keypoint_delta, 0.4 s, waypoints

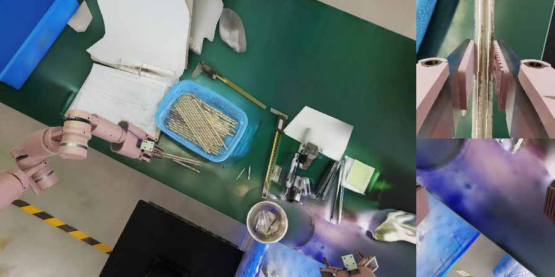R 381 911 -143, 14 95 28, 94 -22 27, 81. L -164 944 165, 39 92 -9, -24 1 -97, 14. Camera 1045, 0 98 22, 100 0 0

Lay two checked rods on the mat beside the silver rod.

L501527493495499495496500466
